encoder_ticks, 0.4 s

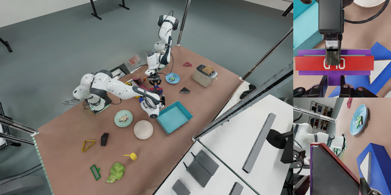R joints 15 38 19 -96 62 102 -53, 412 1 216, -61 73 -30, 35 -8 -93, 83. L joints 1 9 -58 -123 35 139 -33, 377 32 241, 37 -9 -92, -70 -68 -22, 22. Camera 871 -572 1204, -40 38 -83, 68 73 0
2216,2476,2262,954,2751,3209,1448,83,2055,2153,1388,649,2449,3631,1671,22

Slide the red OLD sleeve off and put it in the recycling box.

2216,2476,2260,955,2751,3205,1455,44,2055,2153,1388,649,2449,3631,1671,0
